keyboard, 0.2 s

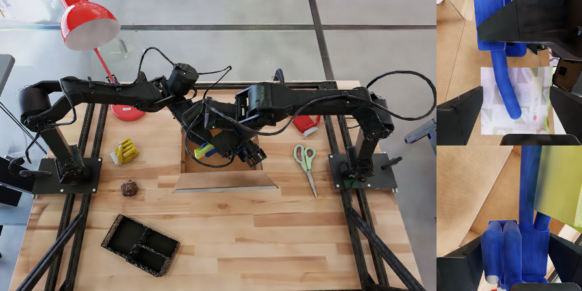R 50 645 293, -19 98 12, -55 -20 81, 60. L -14 621 277, 64 18 -75, 6 -98 -18, 71. Camera 834, 1 92 40, 100 -1 0

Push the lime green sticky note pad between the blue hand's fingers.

R> x40 L> d3 w2 x41
